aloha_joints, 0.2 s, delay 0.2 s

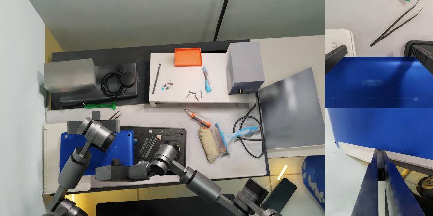R joints 130 -114 -136 -57 42 67 51, 253 224 61, 0 68 -74, -2 -74 -68, 0. L joints -107 -102 128 -100 8 113 -34, 434 221 59, 19 2 -98, -3 -100 -3, 92. Camera 159 8 1310, 26 -1 -97, -7 -100 0
[-1.871, -1.788, 2.230, -1.749, 0.131, 1.980, -0.599, 1.00, 2.277, -1.986, -2.382, -0.997, 0.733, 1.165, 0.882, 0.00]

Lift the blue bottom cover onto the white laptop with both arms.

[-1.886, -1.751, 2.171, -1.758, 0.087, 2.010, -0.567, 1.00, 2.316, -2.053, -2.380, -0.869, 0.744, 1.104, 0.848, 0.00]
